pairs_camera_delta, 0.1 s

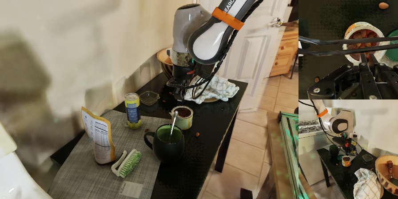R 125 8 764, 3 82 57, -43 53 -73, 11. Camera 540, -5 -84 -55

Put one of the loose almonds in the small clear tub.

position x=-25 y=-21 z=+32 rotation rx=-1.6 ry=-0.2 rz=-1.2 grip=-10
